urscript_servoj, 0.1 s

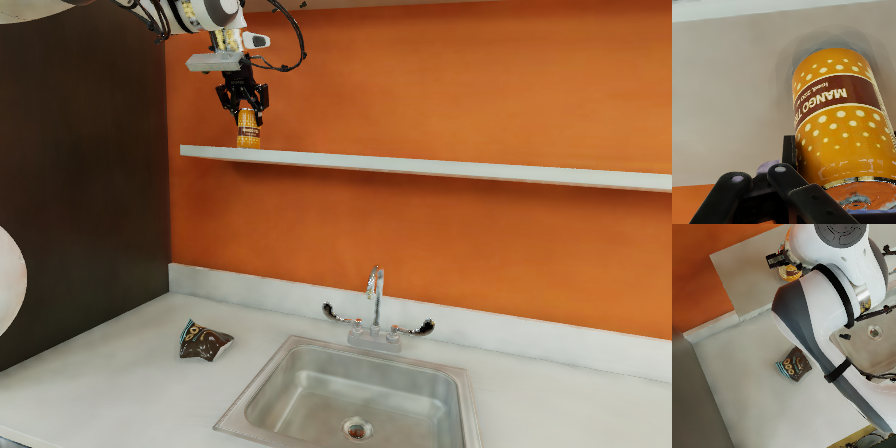R joints 29 21 -25 -66 4 110 7, 742 107 582, 43 -2 -90, 5 100 1, 58. Camera -82 -369 493, 95 26 -18, 27 -96 6
servoj([0.5026, 0.3604, -0.4418, -1.1503, 0.0685, 1.9240, 0.1260])
rq_move(83)

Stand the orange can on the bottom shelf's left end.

servoj([0.4841, 0.3970, -0.4397, -1.1088, 0.0826, 1.9194, 0.1059])
rq_move(168)
